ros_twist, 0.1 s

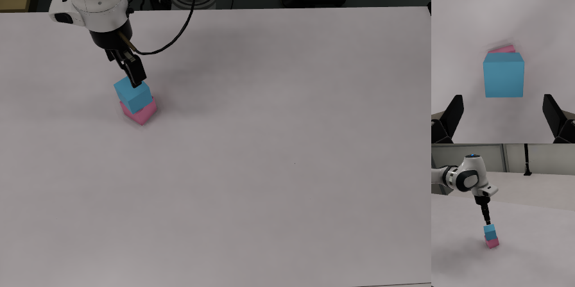R 587 -99 178, 0 0 -100, -75 -66 0, 88. Camera 1064 105 837, -43 0 -90, -4 100 1

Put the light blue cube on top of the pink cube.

twist: {linear: {x: 0.000, y: 0.000, z: 0.000}, angular: {x: 0.00, y: 0.00, z: 0.00}}
gripper: {position: 0.088}
